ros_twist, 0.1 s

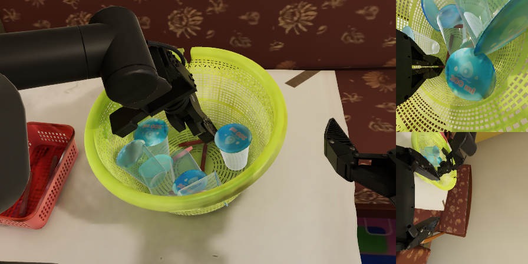R 370 -334 285, 93 25 -28, 26 -96 1, 108. L 525 -89 28, 21 -32 -93, 93 34 9, 6. Camera 3 -193 698, 61 16 -77, 10 -99 -12

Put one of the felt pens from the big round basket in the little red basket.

right_twist: {linear: {x: 0.000, y: 0.000, z: 0.000}, angular: {x: 0.00, y: 0.00, z: 0.00}}
right_gripper: {position: 0.108}
left_twist: {linear: {x: 0.000, y: 0.000, z: 0.000}, angular: {x: 0.00, y: 0.00, z: 0.00}}
left_gripper: {position: 0.000}
